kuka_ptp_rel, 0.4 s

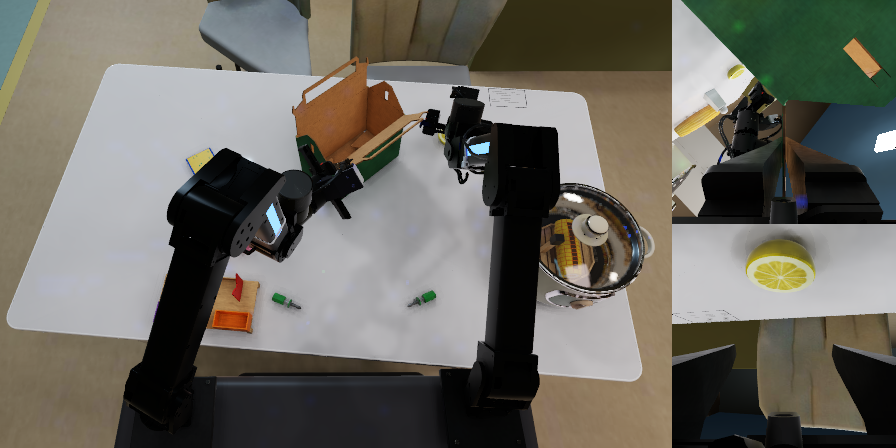R joints -4 152 97 24 10 4, 627 -327 88, 78 -23 -58, 29 96 0, 79. L joints -30 137 54 75 11 42, 448 -47 195, 74 -64 -21, 60 48 65, 3. Camera -3 -4 912, 40 -2 -92, -4 -100 0

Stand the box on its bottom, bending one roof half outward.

R: GRIP(79.4)
L: PTP_REL {A1 -1.75, A2 1.87, A3 -0.50, A4 2.95, A5 -2.51, A6 2.28}
L: GRIP(0.0)
